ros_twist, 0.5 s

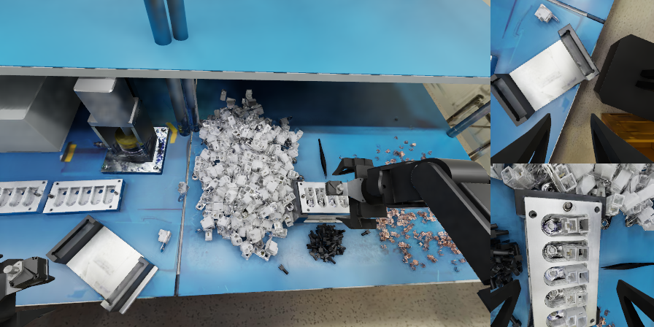R 617 -340 78, 28 23 -93, 96 -5 28, 100. L 451 203 132, 11 -33 -94, -94 -35 1, 41. Camera 432 -68 553, 50 -10 -86, -7 -99 8

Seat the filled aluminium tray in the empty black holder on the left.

right_twist: {linear: {x: 0.012, y: 0.014, z: -0.041}, angular: {x: 0.00, y: 0.00, z: 0.00}}
right_gripper: {position: 0.100}
left_twist: {linear: {x: 0.000, y: 0.000, z: 0.000}, angular: {x: 0.00, y: 0.00, z: 0.00}}
left_gripper: {position: 0.042}
